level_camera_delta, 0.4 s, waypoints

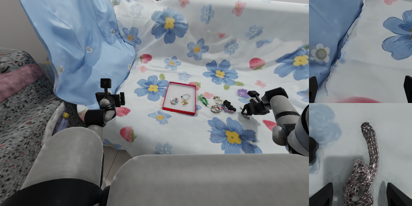R 591 581 470, -3 94 34, 100 1 6, 55. L -216 436 477, -2 37 93, 100 0 2, 89. Base. Camera 617, 0 72 69, 100 -1 0

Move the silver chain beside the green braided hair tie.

R498510500500500500499 L500500500501500500500 B500500500
